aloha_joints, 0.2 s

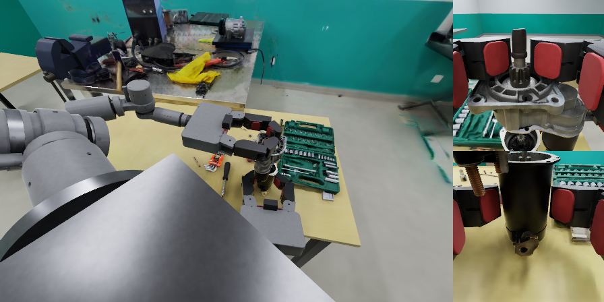R joints 121 -109 -19 62 -46 -60 -78, 527 240 66, 78 58 -25, 59 -81 -1, 38. L joints -55 -31 74 -121 -147 40 92, 526 226 264, 50 -86 -7, -86 -50 -5, 2. Torso joints 476. Base. Head 46 48. Camera 118 44 690, 47 48 -75, 71 -70 0
[-0.967, -0.534, 1.289, -2.115, -2.559, 0.706, 1.612, 0.02, 2.111, -1.906, -0.333, 1.077, -0.799, -1.051, -1.361, 0.36, 0.476, 0.000, 0.000, 0.000, 0.798, 0.843]

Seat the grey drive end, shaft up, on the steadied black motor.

[-0.972, -0.531, 1.301, -2.112, -2.557, 0.701, 1.614, 0.00, 2.111, -1.906, -0.333, 1.077, -0.799, -1.051, -1.361, 0.27, 0.476, 0.000, 0.000, 0.000, 0.798, 0.843]
